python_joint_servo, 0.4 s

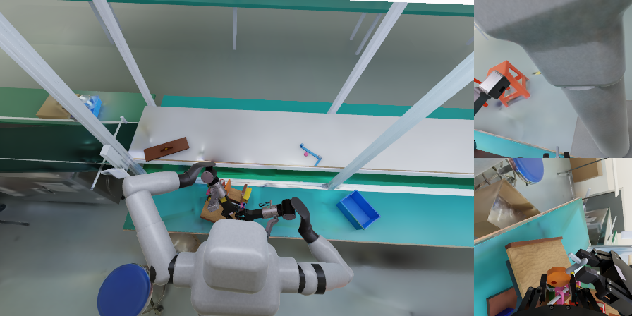R joints 3 45 -26 -118 -21 -44 53, 244 -6 166, -9 88 -48, 25 48 84, 29. L joints -100 32 126 -96 -44 -47 -57, 223 13 202, -66 -52 -54, -34 85 -40, 20. Camera 12 8 1196, 49 1 -87, 6 -100 2
right.servo_j([0.054, 0.789, -0.456, -2.066, -0.362, -0.767, 0.922])
right.gripper.move(0.029)
left.servo_j([-1.742, 0.562, 2.196, -1.677, -0.772, -0.818, -0.992])
left.gripper.move(0.020)

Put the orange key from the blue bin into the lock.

right.gripper.move(0.000)
left.servo_j([-1.716, 0.556, 2.192, -1.713, -0.718, -0.802, -0.934])
left.gripper.move(0.021)
